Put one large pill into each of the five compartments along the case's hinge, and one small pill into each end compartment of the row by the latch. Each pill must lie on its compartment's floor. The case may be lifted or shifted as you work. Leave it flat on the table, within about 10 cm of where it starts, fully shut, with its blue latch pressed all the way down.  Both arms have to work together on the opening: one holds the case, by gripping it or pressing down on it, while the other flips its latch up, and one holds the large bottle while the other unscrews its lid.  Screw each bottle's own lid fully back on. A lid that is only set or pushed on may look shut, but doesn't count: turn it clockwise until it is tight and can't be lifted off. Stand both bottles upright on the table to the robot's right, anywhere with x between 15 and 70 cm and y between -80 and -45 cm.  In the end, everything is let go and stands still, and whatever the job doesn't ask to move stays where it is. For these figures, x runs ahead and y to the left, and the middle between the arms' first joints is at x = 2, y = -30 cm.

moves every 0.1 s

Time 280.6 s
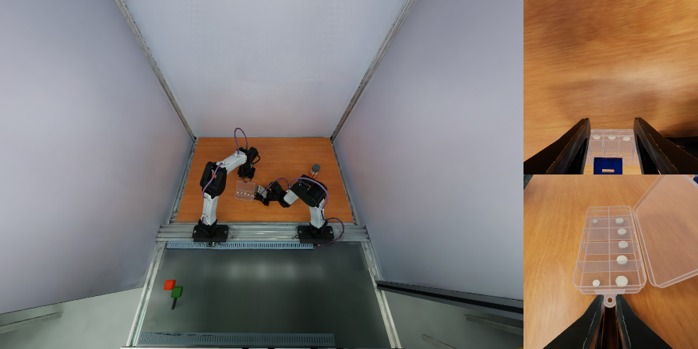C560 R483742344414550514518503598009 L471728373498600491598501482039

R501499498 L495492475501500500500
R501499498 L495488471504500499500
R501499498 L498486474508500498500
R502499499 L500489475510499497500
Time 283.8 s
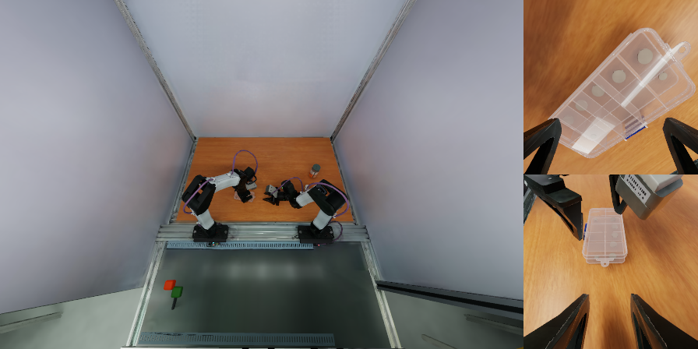C560 R499733342414548517520501598036 L465735347498600499554500416092

R515492490499496505500 L503493507505527500500
R510491492500496505500 L503493506505522499500
R508492493500496505500 L503493506505518499500
R508495492500496504500 L504493506505516499500
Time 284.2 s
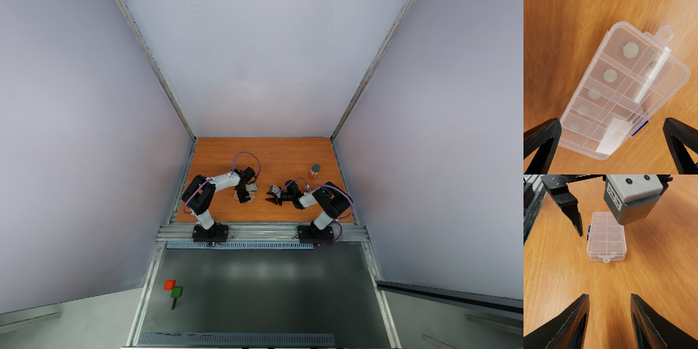C560 R503731341412545516519501598036 L465735347498600499535500407092

R509497492499497504500 L504493506505515499500
R509496493499497504500 L504493506505514499500
R507495494499497504500 L503493506505512499500
R504496495499497503500 L503493506504531499500
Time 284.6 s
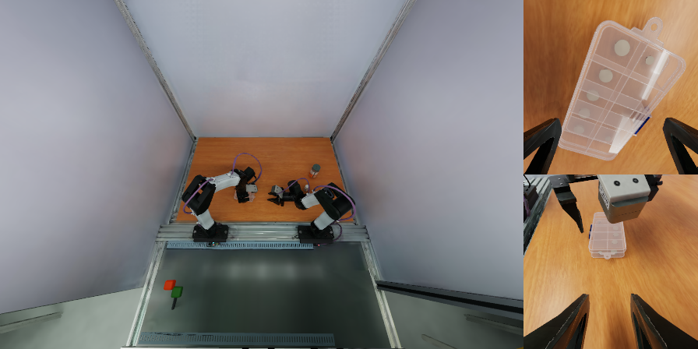C560 R505730341411543516518501598036 L465735347497600500523500403092

R502498494499497503500 L504493506504550500500
R501500494499498502500 L504493506504544500500
R501500494499498502500 L504493506505531499500
R501500495 L504493506504516499500
